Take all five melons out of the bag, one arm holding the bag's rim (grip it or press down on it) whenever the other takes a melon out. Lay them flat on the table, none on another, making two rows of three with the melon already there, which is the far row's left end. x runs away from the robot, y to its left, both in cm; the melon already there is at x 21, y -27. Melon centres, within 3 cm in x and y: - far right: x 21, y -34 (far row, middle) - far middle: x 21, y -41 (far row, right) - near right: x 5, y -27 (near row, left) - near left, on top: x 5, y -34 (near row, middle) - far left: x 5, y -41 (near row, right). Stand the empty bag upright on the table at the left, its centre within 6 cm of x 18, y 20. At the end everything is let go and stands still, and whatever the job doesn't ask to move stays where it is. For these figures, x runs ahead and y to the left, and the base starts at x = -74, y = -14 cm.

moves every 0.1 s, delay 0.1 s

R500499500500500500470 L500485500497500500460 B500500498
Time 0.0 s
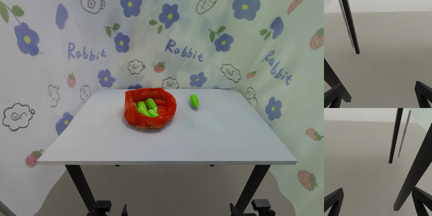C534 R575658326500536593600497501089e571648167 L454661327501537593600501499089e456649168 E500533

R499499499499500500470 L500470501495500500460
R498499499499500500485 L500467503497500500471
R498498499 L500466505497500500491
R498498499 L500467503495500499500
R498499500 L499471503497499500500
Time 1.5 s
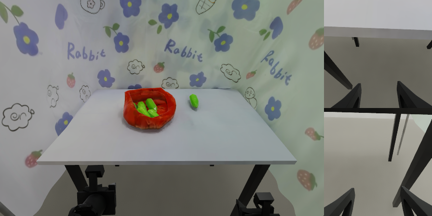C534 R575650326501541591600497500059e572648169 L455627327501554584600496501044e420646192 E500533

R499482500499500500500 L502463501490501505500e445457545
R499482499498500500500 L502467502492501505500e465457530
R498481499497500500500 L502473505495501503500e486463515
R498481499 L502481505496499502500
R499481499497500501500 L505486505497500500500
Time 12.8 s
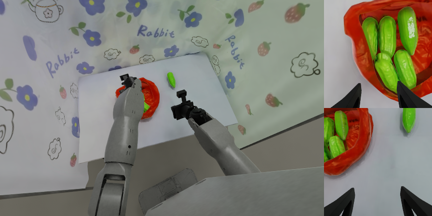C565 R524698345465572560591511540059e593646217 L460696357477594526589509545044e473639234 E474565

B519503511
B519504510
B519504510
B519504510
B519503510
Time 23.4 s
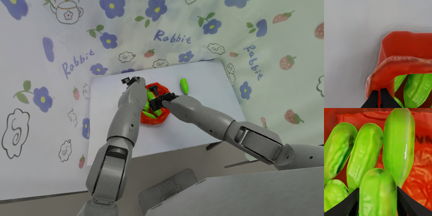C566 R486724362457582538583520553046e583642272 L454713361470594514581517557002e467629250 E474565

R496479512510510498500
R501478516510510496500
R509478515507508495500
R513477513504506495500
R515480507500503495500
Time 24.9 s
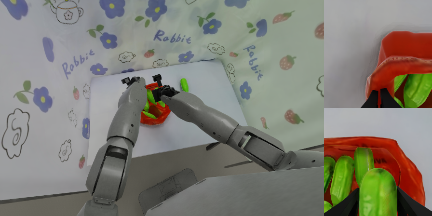C566 R494708371473580554591503540046e586644266 L454713361470594514581517557002e467629250 E474565

hold
R513499499501504499500
R527499498502507498500
R535501495502509497500
R538503494501509497500
R538502496500509497500
R538501498499508497500
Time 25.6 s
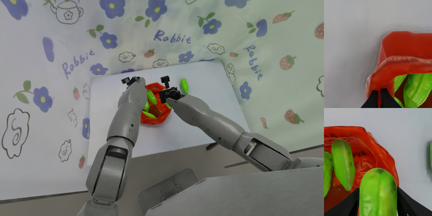C566 R510709369486580559597498526046e590645260 L454713361470594514581517557002e467629250 E474565

R537502498499507497500
R538503497498507497500
R538507496497507497500
R537509496496506497500
R534513497495504497500
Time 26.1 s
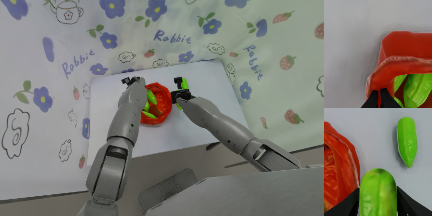C566 R528713368497583556599494514046e595645255 L454713361470594514581517557002e467629250 E474565

R534516498495503497500
R529522499495501498500e506498499
R523524499495500499500e505497502
R515519498496499499500
R508514501497498500500
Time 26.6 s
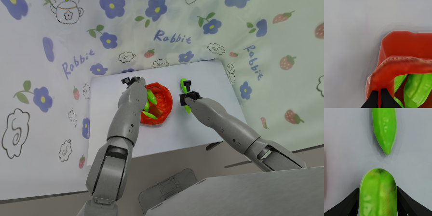C566 R540723366501588548599493512046e598645255 L454713361470594514581517557002e467629250 E474565

R505513502498498501500
R503511504499498501500
R503507505
R503504505500499500500
R501503505e505495510
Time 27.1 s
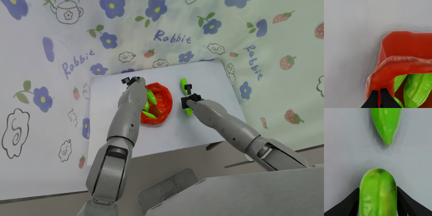C566 R541730365497590544599495515046e599644257 L454713361470594514581517557002e467629250 E474565

R501502505e506495510
R503502507
R504502507
R503502506
R500500504501499500515
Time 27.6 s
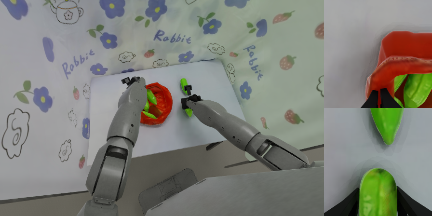C566 R541733366498590544599495515046e600643259 L454713361470594514581517557002e467629250 E474565

R499497503501499500515
R501497503501500500510
R502497504
R502497503
R501497503
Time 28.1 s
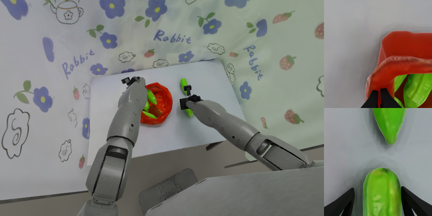C566 R541733366497589545599496516060e600643259 L454713361470594514581517557002e467629250 E474565

R501498502
R500498502
R500498501
R500498501
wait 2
R501487499
R503475498501501499500
R499466496505506498500
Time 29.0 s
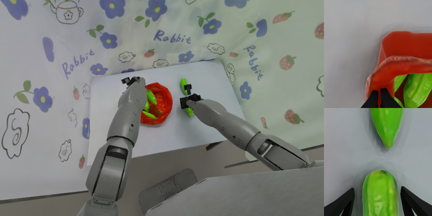C566 R541727368498588547599494515060e600644258 L454713361470594514581517557002e467629250 E474565

R495469490507511496500
R480476481505507500494
R466480477503501503494
R468484481501495505494
R468487484500490506500e498501488
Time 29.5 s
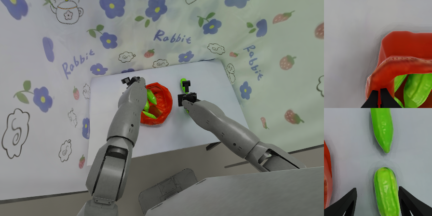C566 R533714363502584555600493507053e599645251 L454713361470594514581517557002e467629250 E474565

R470493485498486507500e504499495
R470497483496484507500
R469501483495483507500
R475501489496484507500
R477500494496484507500
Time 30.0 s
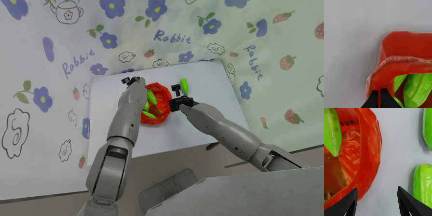C566 R516713355475585547593508535051e602644253 L454713361470594514581517557002e467629250 E474565

R478501496496483507500e517487531
R480504495495483506500e515486534
R482504497496484506500
R482503500496484506500
R480505498495484506500
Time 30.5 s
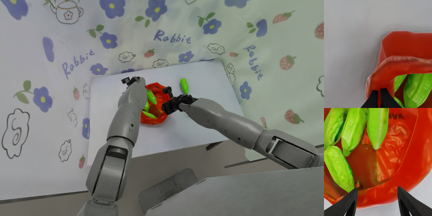C566 R503715350451583527576524561051e607639267 L454713361470594514581517557002e467629250 E474565

R481506498495484506500
R481506499496484506500e494487534
R482507500496484505500e489487535
R483506503496484505500
R490501508498492503500
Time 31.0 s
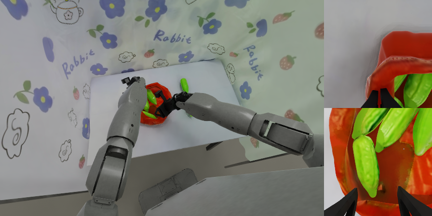C566 R492720344438578501550539578051e604634280 L454713361470594514581517557002e467629250 E474565

R490501507498493503500
R486505497496490504500
R487509494496490503500
R488502500498495502500
R490500502499496502500
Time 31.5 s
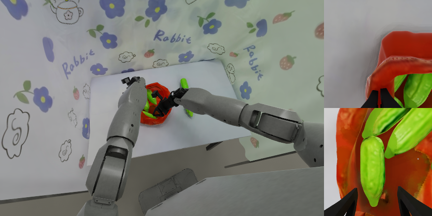C566 R488723345434575488537545581051e597632288 L454713361470594514581517557002e467629250 E474565

R491502499498495502500
R492504497497495501500
R491504497498495502500
R490503498498494502500
R492503498498495501500
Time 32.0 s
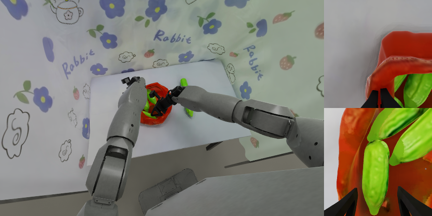C566 R485725344434572479527549583051e591631292 L454713361470594514581517557002e467629250 E474565

R493500500
R495498500
R498499498
R499500497
R499500497
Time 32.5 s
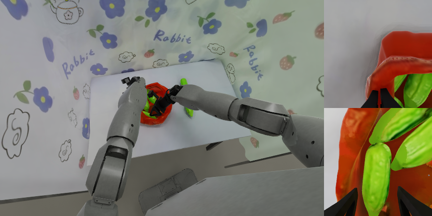C566 R484725344434572478526549583051e588631293 L454713361470594514581517557002e467629250 E474565

R499500497
R499500498
R499499498
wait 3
R495505499500501500500
R489510497500502499500
R489507496
R488505495
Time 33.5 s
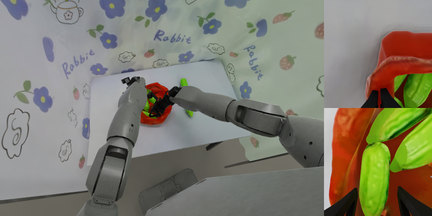C566 R481728343434572479527549582051e585632292 L454713361470594514581517557002e467629250 E474565

R491506497
R493508498500501499500
R494503500
R493501500
R494502501
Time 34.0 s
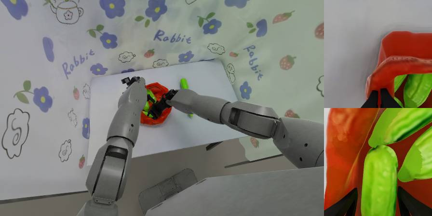C566 R478731342434572478528550582051e581633291 L454713361470594514581517557002e467629250 E474565

R494503500
R494503499
R493504498
R494502498500500500494
R496500498500500500494
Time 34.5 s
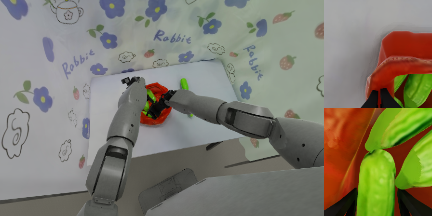C566 R476733342434572479528550582048e578633291 L454713361470594514581517557002e467629250 E474565

R498499498500500500488
R500499499500500500488
R500499500500500500488
R500499500500500500494
R503492502502500506494
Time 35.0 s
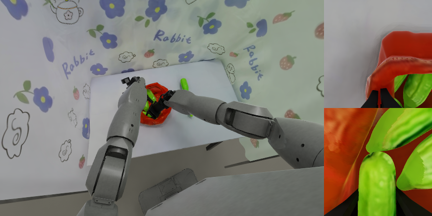C566 R476733342434572479528550582042e579633290 L454713361470594514581517557002e467629250 E474565

R507484504504501512494
R513481509507506511504
R519484515508511508500
R517485515509513504500
R513487513508514502500
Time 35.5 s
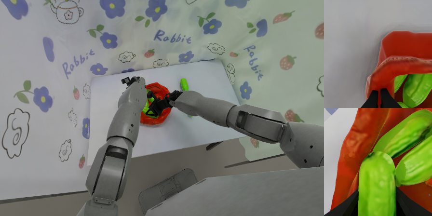C566 R479724349423564498532541585042e589635286 L454713361470594514581517557002e467629250 E474565

R509486511508515500500
R508488511507515499500
R507489510506514498500
R508490512507515496500
R509489512506515496500
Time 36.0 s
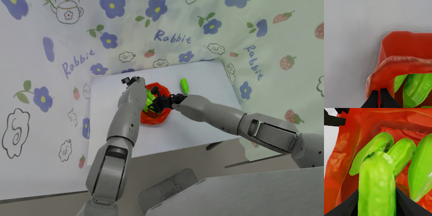C566 R483718357429564529557527578042e597637278 L454713361470594514581517557002e467629250 E474565

R507489510505514496500
R508491510505514495500e497508481
R506489509505514495500e493509480
R507489506504515494500
R508490504503514494500
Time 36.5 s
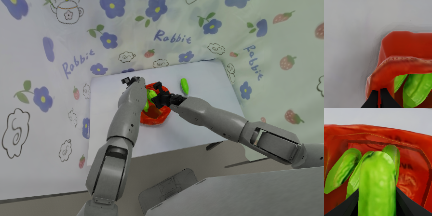C566 R489713365448567553579513561042e597640271 L454713361470594514581517557002e467629250 E474565

R512489502502511494500
R517488503501509494500
R511492501500505497500
R505498499
R502500498
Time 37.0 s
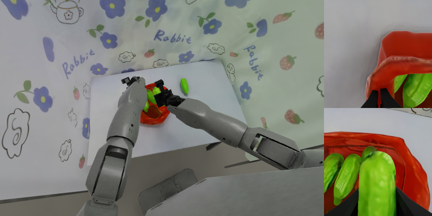C566 R494709367461569561587504550042e596642266 L454713361470594514581517557002e467629250 E474565

hold
hold
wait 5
R513499501501504499500
R525499501502507497500
R533501498502509496500
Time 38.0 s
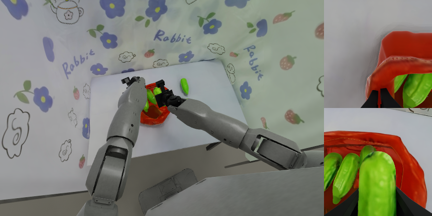C566 R499708367465569564589503545042e598642264 L454713361470594514581517557002e467629250 E474565

R535503496501509495500
R535502496501509495500
R534501497501509495500
R534501498500509494500
R534502498499508494500
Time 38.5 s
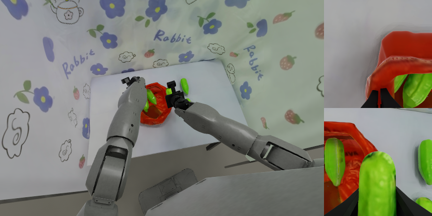C566 R517709366484570570595493529042e603643258 L454713361470594514581517557002e467629250 E474565

R533502498499508494500
R535502498500508493500e500503482
R534504497499508493500e497504480
R532507494498508493500
R527508492497507494500
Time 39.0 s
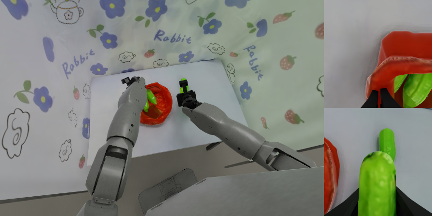C566 R536710367503572570597482515042e605643252 L454713361470594514581517557002e467629250 E474565

R530507496498507494500
R532508499498506493500e492504485
R531511498496505493500e488505484
R528518493495505494500
R522522491494502495500
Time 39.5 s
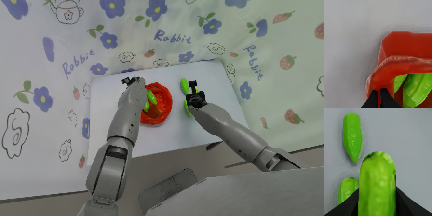C566 R552714366518574565596471506042e604644247 L454713361470594514581517557002e467629250 E474565

R522524496495500496500
R518522500496499498500e497500500
R515517502497499498500e496500499
R507514500497498499500
R498515497497496501500
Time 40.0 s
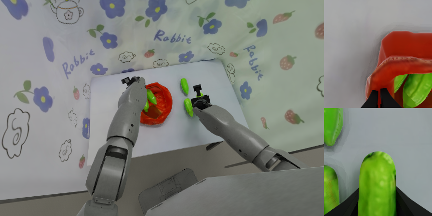C566 R560725365520578559595469509042e604644247 L454713361470594514581517557002e467629250 E474565

R500512499498496501500
R504506504
R503503506
R499504505
R498503503
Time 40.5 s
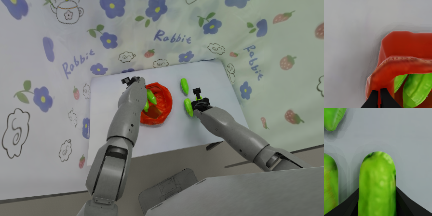C566 R561730364517580558594470513042e605644248 L454713361470594514581517557002e467629250 E474565

R498504502
R497505502
R497505502
R496501501500500500519
R496499501500500500519
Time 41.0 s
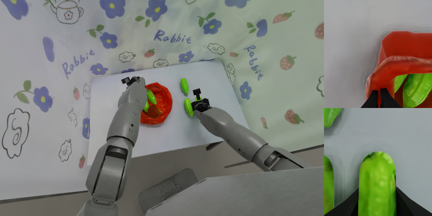C566 R562733364518580558594470513048e604644249 L454713361470594514581517557002e467629250 E474565

R496498502500500500512
R497498502
R497499501
R497499501
R498499501
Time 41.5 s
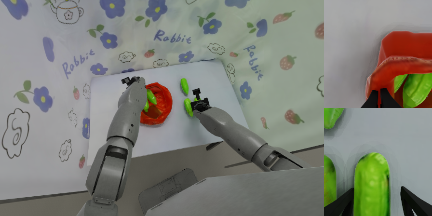C566 R561732365517580558594470513060e604644249 L454713361470594514581517557002e467629250 E474565

hold
hold
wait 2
R494488498
R488477496
R481470495504499503500
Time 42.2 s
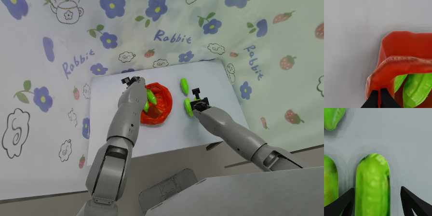C566 R559728365518579558594469514060e604644248 L454713361470594514581517557002e467629250 E474565

R481470495506498505500
R481476494505497507500
R479478496504497508500
R475479502503496509496e499500494
R472481504503495510500e497500497
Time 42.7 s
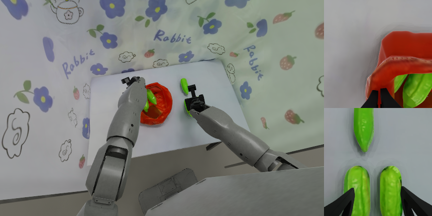C566 R546716364504576565596480517058e604645244 L454713361470594514581517557002e467629250 E474565

R470485504502496511500
R466488504501495511500
R465491505500494511500
R464489509500494512500
R466492511500494511500
